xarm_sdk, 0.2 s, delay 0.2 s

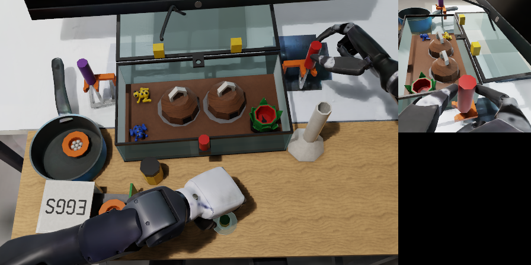R 621 -208 175, 20 87 -45, 98 -19 7, 20, tips 15 98 169, 16 136 185, 0 93 117, -19 97 120, -36 103 117. L 337 -27 48, -14 -10 -99, 56 -83 1, 40, tips -4 89 165, -3 147 176, 10 97 112, 24 100 112, 41 104 109. Camera 148 -4 874, 40 2 -91, -2 -100 -4
right.set_servo_cartesian([620.7, -208.3, 175.2, 171.3, -63.1, 86.9])
right.set_gripper_position(173)
right.move_thumb(15.3, 97.9, 169.1)
right.move_index(16.4, 135.5, 185.1)
right.move_middle(-0.1, 92.6, 117.1)
right.move_ring(-18.6, 97.1, 119.6)
right.move_little(-35.9, 103.2, 116.6)
left.set_servo_cartesian([337.2, -26.7, 47.7, 179.4, 9.8, 34.2])
left.set_gripper_position(353)
left.move_thumb(-4.0, 89.5, 164.8)
left.move_index(-3.0, 147.3, 176.2)
left.move_middle(9.7, 96.6, 112.5)
left.move_ring(24.4, 100.2, 112.1)
left.move_little(41.2, 103.9, 108.6)

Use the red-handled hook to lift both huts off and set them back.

right.set_servo_cartesian([620.4, -208.3, 163.3, 170.9, -63.1, 87.1])
right.set_gripper_position(0)
right.move_thumb(15.4, 97.2, 169.4)
right.move_index(16.4, 135.2, 185.1)
right.move_middle(0.0, 92.6, 117.0)
left.set_servo_cartesian([333.6, -26.8, 19.8, 179.7, 10.1, 34.2])
left.set_gripper_position(396)
left.move_thumb(-3.8, 90.3, 164.6)
left.move_index(-2.9, 146.4, 176.1)
